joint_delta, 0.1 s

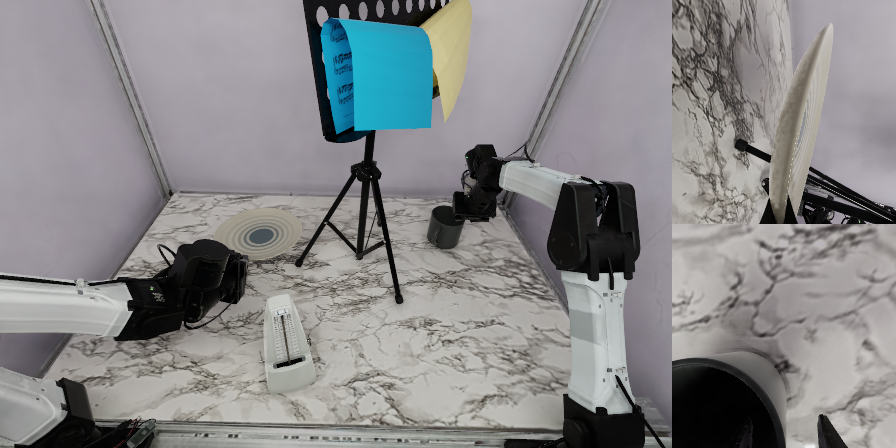R joints 7 131 113 -46 6 10, 552 -360 80, 46 -5 -89, -10 -99 1, 40. L joints -47 77 31 18 -34 -106, 312 193 140, 91 -17 -38, 37 -9 93, 4. Camera -161 -4 633, 77 0 -64, 2 -100 2

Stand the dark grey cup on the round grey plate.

R498518500529492491499 L457444563354507501496
